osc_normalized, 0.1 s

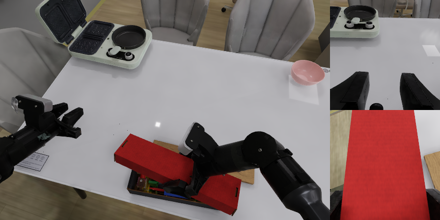R 264 3 185, -8 70 -71, 93 -19 -30, 79. L 346 317 228, 90 -17 -40, -18 -98 3, 29. Camera 105 -3 695, 54 12 -83, 22 -97 0

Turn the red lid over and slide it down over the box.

[-0.001, -0.003, -0.058, -0.039, -0.071, 0.093, -0.81, -0.002, 0.002, 0.000, 0.009, -0.003, -0.003, 0.28]
